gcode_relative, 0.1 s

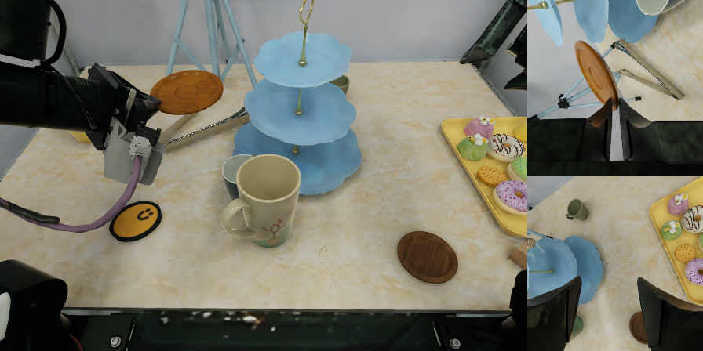R 273 -280 254, 83 -5 -55, -32 -86 -40, 68. L 247 177 215, 53 -62 -58, -36 46 -81, 8. Camera -126 15 477, 68 2 -74, 1 -100 -2

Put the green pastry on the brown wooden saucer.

T1 G91 G1 X3.3 Y-4.3 Z-5.6 A0.7 B1.7 C-1.7 S66.4
T2 G91 G1 X-9.3 Y-12.6 Z1.9 A0.1 B-0.2 C-0.5 S0.0
